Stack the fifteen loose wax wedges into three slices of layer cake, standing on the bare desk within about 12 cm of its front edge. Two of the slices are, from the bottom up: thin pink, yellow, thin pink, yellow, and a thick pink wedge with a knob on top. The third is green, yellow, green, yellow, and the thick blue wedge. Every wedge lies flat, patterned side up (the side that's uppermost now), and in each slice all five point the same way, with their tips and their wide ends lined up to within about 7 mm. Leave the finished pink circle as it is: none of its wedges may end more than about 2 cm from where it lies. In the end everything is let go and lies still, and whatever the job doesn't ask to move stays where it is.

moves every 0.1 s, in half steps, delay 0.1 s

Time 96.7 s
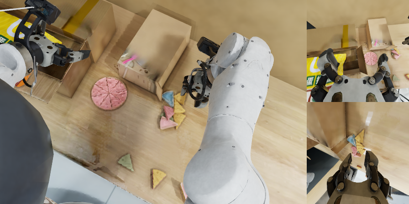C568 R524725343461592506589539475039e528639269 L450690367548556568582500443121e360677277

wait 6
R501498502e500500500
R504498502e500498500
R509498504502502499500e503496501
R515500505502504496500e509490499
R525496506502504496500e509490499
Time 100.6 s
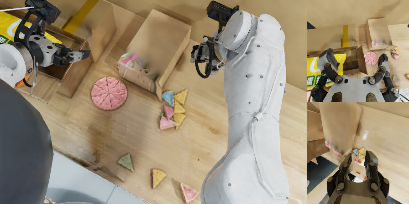C568 R530710360469591528592536484039e534636267 L450690367548556568582500443121e360677277

R493540465488498500500e507502496
R495540465488498500500e507502496
R498538466488500500500e505502497
R499532468490500499500e505500497
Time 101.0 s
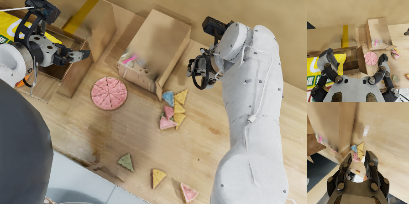C568 R528717353468592521591536481039e535637266 L450690367548556568582500443121e360677277

R500528469491500501500e507500496
R502526473491500501500e502502499
R502522480493500500500e500502500
R501516486e502502499
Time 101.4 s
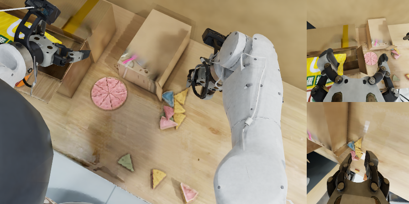C568 R528722348467593516591536478039e537637266 L450690367548556568582500443121e360677277

R498510489e503500498
R498506492e502500499
hold
hold
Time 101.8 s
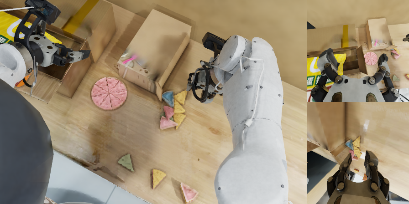C568 R528724347467593515591536478039e537637265 L450690367548556568582500443121e360677277

hold
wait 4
R489508486497500499500
R479516473
R475518471496500500500
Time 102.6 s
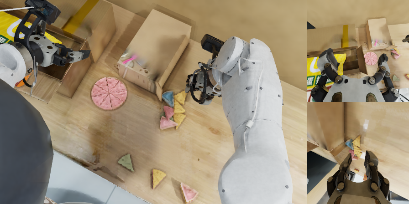C568 R527725345468594514591535477039e539636264 L450690367548556568582500443121e360677277

R487510482
R489510490
R492514491
R493516488
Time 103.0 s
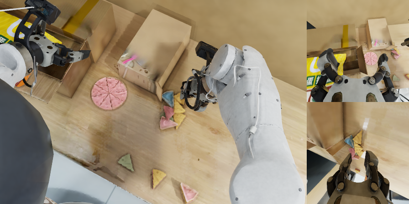C568 R524728342467594513591535476039e542636262 L450690367548556568582500443121e360677277

R493516488497500499500
R493514488
R492514491
R494514490
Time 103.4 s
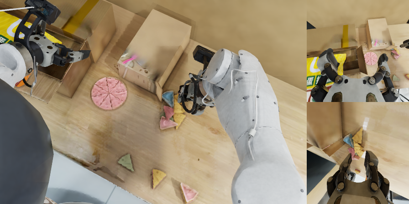C568 R522730340468594512591534476039e543637262 L450690367548556568582500443121e360677277

R497512490497500499500
R499508494
R498504497
hold
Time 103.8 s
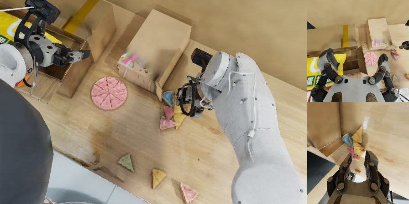C568 R522731339468594511591534475039e543637262 L450690367548556568582500443121e360677277

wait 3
R500508500502500499500
R497514499504502500500
R495516499507502500500
R495514499505500501500
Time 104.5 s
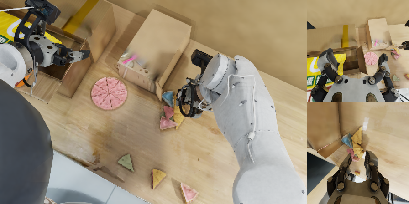C568 R521733339468594514591534475039e544638261 L450690367548556568582500443121e360677277

R494514501
R495514503
R495512503
R495512503
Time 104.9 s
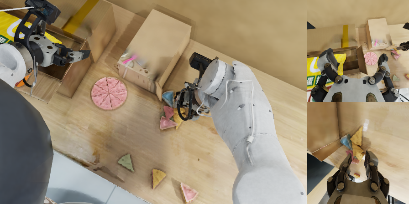C568 R520736339468593515591535476039e544639261 L450690367548556568582500443121e360677277

R495514503
R498510504
R498508504
R498508504
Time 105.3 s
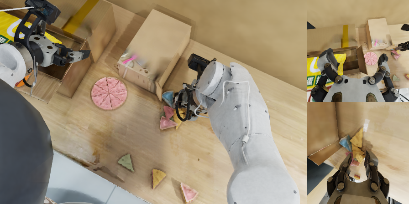C568 R520738340468593515591535476039e542641261 L450690367548556568582500443121e360677277

R498506501500500500482
R502504499500500500482
R502502499500500500489
R502502499500500500493
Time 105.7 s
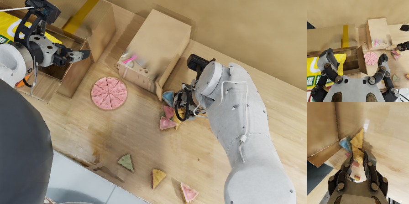C568 R519739340468593515590535476029e541642261 L450690367548556568582500443121e360677277

R502502499500500500493
R502502499500500500493
R503500498
R503498498
R504494495
R504492495
R505488497
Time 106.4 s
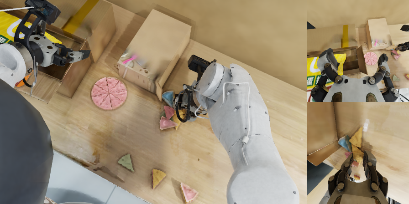C568 R520739339468593515590535476029e543641261 L450690367548556568582500443121e360677277

R505486497
R503462498
R500438500
R494440501503484498490
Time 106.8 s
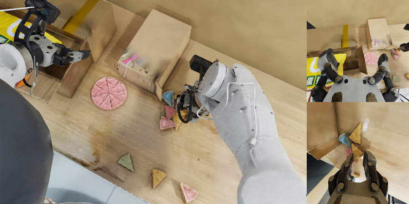C568 R521734337468594515591535476029e546638259 L450690367548556568582500443121e360677277

R489456497505468497490
R487476489504466495504
R484484489504468495500
R479488485504464495490
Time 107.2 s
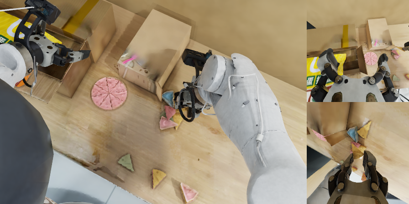C568 R519727336468594511594533495029e548632259 L450690367548556568582500443121e360677277

R476490484506462494490
R475492482507462496504
R475492482505464497500
R478492483505466497490
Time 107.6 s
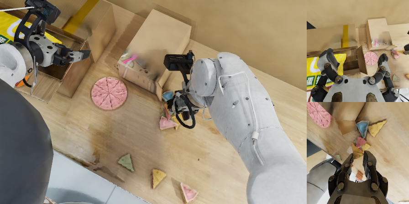C568 R515726332468595506593530522029e548630260 L450690367548556568582500443121e360677277

R477492486505466497490
R477494486505464497504
R477494486506464499500
R479496485506464499490
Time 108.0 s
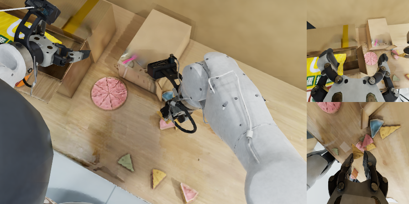C568 R510725328469595502585527545029e547628261 L450690367548556568582500443121e360677277

R479496485506464499490
R477496486506464499504
R479496485507462500500
R479498485507462500490
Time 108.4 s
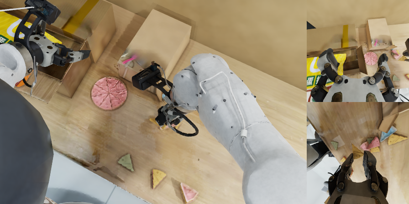C568 R506725325470595498570524567029e546626262 L450690367548556568582500443121e360677277

R480502486507464500490
R480502486507466500504
R483502487505468501500
R483502487505466501490
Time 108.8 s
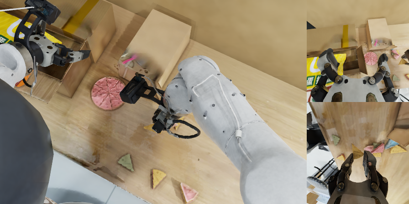C568 R503726322470595495550520584029e546625262 L450690367548556568582500443121e360677277

R481502488505464501490
R480504486507464503504
R480504486507464503500
R479504485505464504490
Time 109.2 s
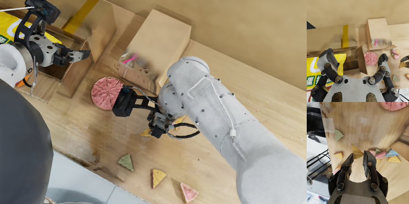C568 R500727319471595491526516595029e544626263 L450690367548556568582500443121e360677277

R478504487505464504490
R481504488503464505504
R480504486504464507500
R483504492506466506490
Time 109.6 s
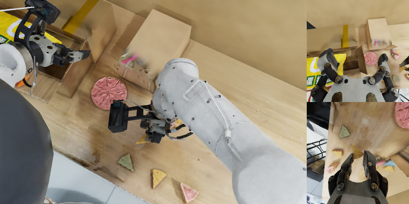C568 R497728316472595486499514599029e543627264 L450690367548556568582500443121e360677277

R482504490504466507490e470466523
R487504489503464505504e456454532
R501502495504464500500
R497504495504464502490
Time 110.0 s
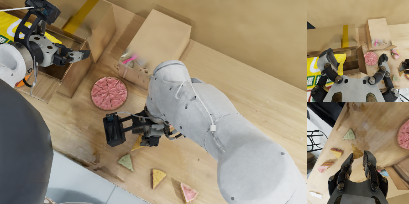C568 R493729313470594482473510596029e538623267 L450690367548556568582500443121e360677277

R489504493503464505490
R491504494502466503504
R490504495503466505500e462484518
R487504494501466506490e450476521
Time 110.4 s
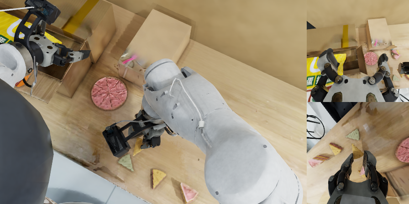C568 R491730311472593476449507586029e534623269 L450690367548556568582500443121e360677277

R499502494501464502490
R499504498502464503504
R493504497500464504500
R492506495500466504490e459500513
